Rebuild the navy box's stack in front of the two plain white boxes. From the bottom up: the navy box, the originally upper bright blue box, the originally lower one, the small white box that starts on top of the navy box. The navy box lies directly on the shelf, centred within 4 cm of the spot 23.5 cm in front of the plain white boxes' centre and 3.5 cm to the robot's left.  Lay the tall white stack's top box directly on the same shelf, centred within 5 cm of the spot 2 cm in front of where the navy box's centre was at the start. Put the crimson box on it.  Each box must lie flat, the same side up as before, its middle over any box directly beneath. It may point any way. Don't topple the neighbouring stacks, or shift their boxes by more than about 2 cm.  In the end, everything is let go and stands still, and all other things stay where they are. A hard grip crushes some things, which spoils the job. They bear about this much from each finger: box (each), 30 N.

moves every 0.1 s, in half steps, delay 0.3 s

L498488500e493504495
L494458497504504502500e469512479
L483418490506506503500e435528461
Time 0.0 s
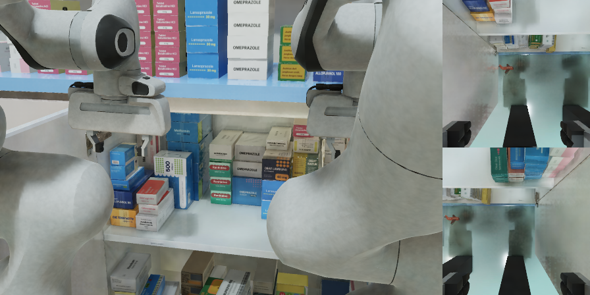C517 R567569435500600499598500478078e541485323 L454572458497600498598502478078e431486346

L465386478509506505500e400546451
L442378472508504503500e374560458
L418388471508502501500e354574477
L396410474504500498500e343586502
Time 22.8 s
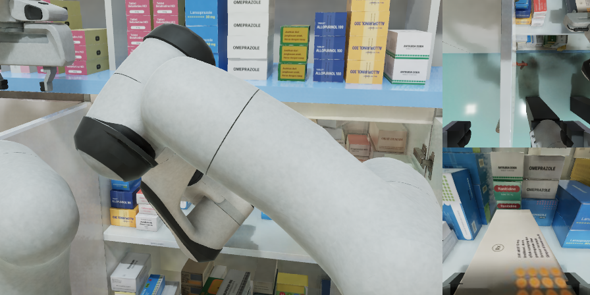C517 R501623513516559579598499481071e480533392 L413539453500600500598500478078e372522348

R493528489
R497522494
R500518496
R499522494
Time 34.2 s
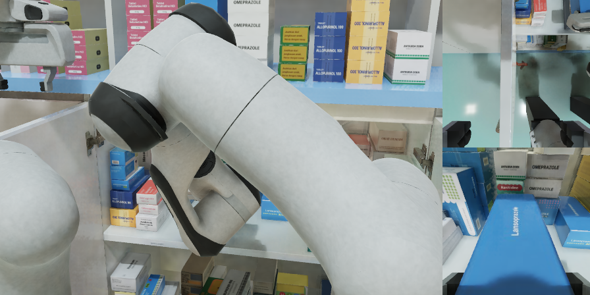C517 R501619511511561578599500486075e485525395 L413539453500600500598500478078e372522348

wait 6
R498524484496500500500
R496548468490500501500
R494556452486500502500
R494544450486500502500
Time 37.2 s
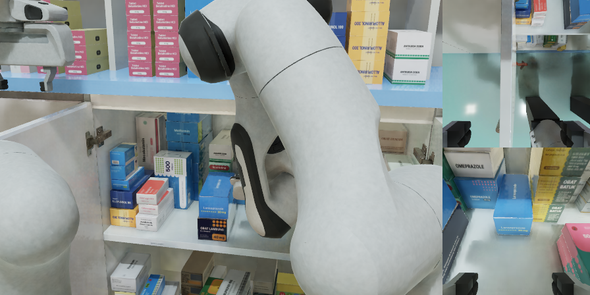C517 R541622509513577563598500481064e516510411 L413539453500600500598500478078e372522348

R495524545
R502512536
R501508528
R499510522
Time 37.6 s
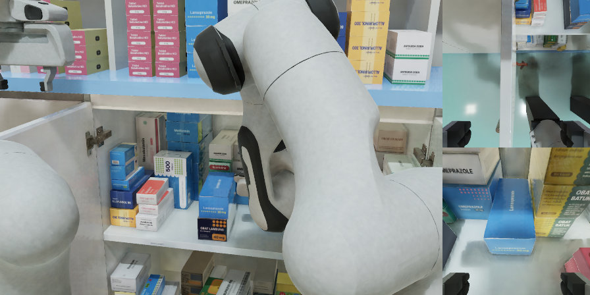C517 R542626520513576563598500480078e521515418 L413539453500600500598500478078e372522348

R498510518
R500506514500502500500
R500506514
R499506512
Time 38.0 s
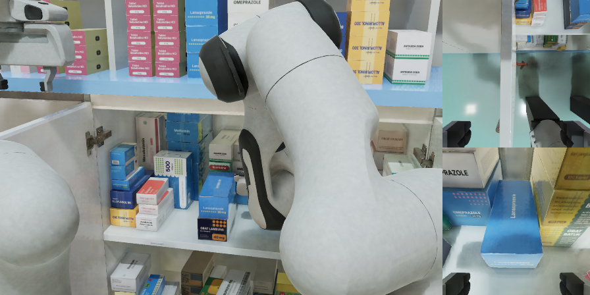C517 R542628526514576563598500479077e522519421 L413539453500600500598500478078e372522348

R500506514
R501504512
R501504506
hold
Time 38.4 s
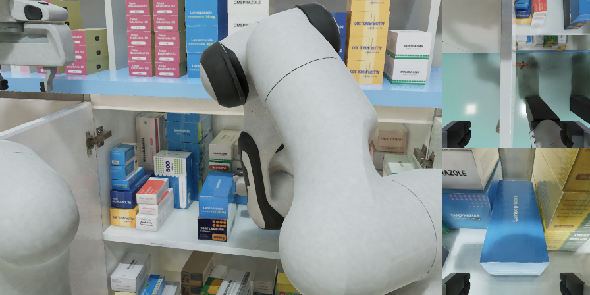C517 R542629529514576564598500479077e523521422 L413539453500600500598500478078e372522348

hold
hold
hold
R505500522502500498500
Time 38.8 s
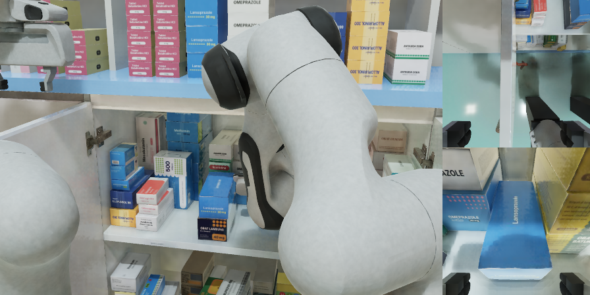C517 R542629530514576564598500478077e523522423 L413539453500600500598500478078e372522348

R509498543504500498500
R508500537
R507512525
R504518520
R503514522
R504522514496500500500
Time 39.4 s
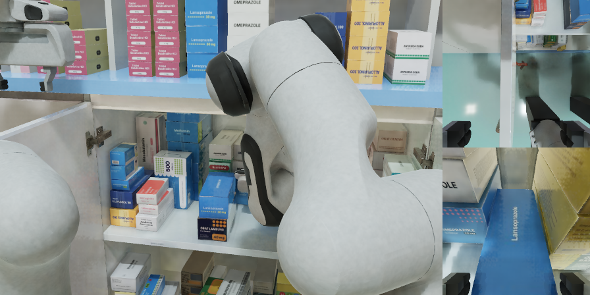C517 R544629536515575565598499478077e525526425 L413539453500600500598500478078e372522348

R500524504
R501518506496498502500
R501516506
R500510504
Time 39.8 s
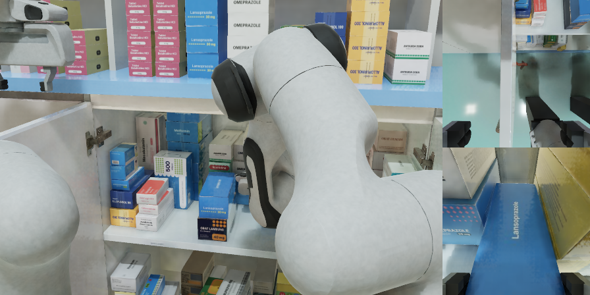C517 R544633539515576564598499478077e527529427 L413539453500600500598500478078e372522348

R500504502500500498495
R498502500500500500495
hold
hold
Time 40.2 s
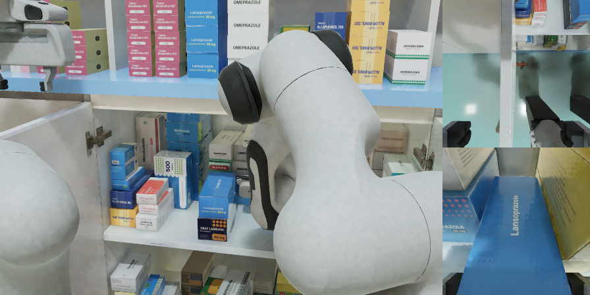C517 R545636540513576563598500479076e529530428 L413539453500600500598500478078e372522348

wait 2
R498490498
R497482494
R497484494
R499492494
hold
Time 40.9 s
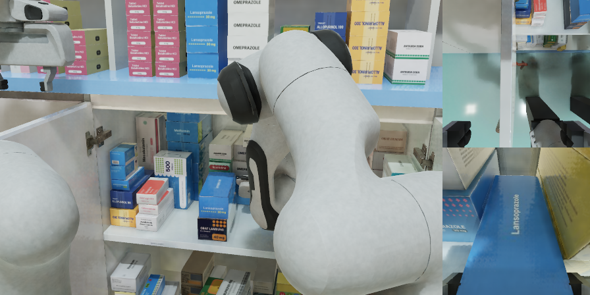C517 R544635540513576563598500479074e529530428 L413539453500600500598500478078e372522348

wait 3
R497482470
R491464441502498498500
R481442410504500498500
R476436402506502499500
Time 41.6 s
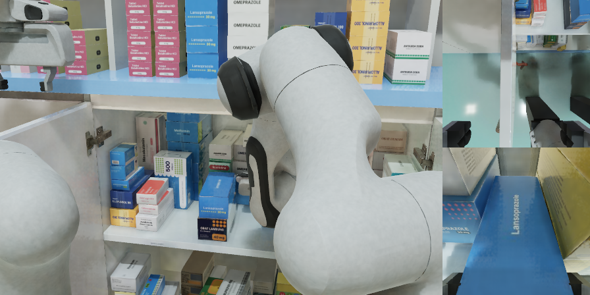C517 R544633539513576563598500479074e528527426 L413539453500600500598500478078e372522348

R473430406506502499500
R474426412506502499500
R471416427
R464412436
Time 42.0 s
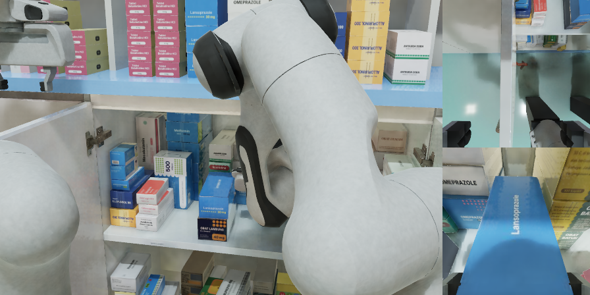C517 R540622522514574565598500480074e519515416 L413539453500600500598500478078e372522348

R451436463500498498500
R442464485
R437486499500496498500
R438494505498496500500
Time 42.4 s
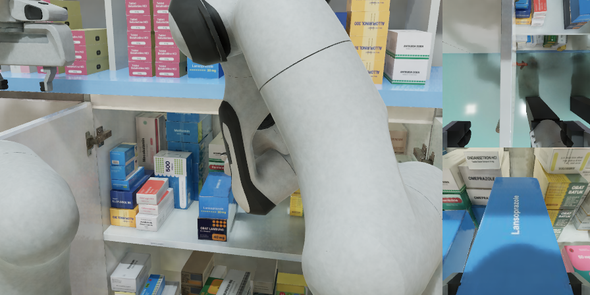C517 R533605508514573567598500480074e513502400 L413539453500600500598500478078e372522348

R439498513496496500500
R435502516496496500500
R451502512
R463504508500496500500
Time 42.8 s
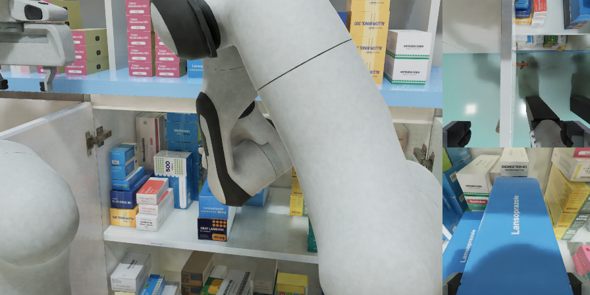C517 R519601508512573567599499483074e508499393 L413539453500600500598500478078e372522348

R469504508
R463502510498496500500
R469504508
R477502507
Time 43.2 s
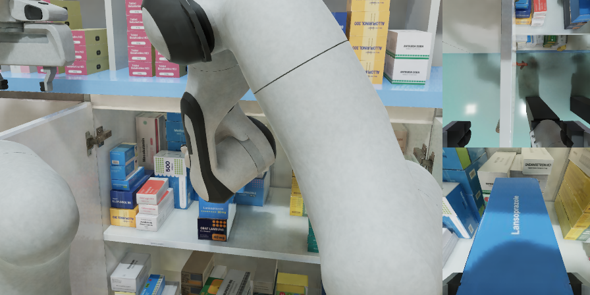C517 R510602510510574566599499485074e506501393 L413539453500600500598500478078e372522348

R485502506
R488504501
R492508503498498500500
R496512502496498500500
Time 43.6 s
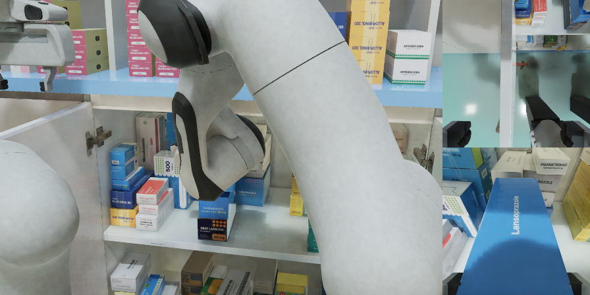C517 R503602511509575566599499487074e505502393 L413539453500600500598500478078e372522348

R496514504494498501500
R495512505
R494508503496500500500
R496506500496500500505
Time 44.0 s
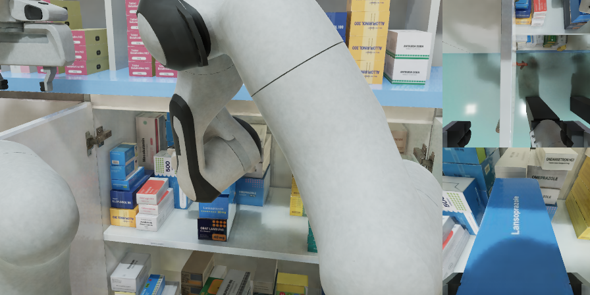C517 R502604512508576565599499488074e505502394 L413539453500600500598500478078e372522348

R498504500498500500505
hold
hold
hold
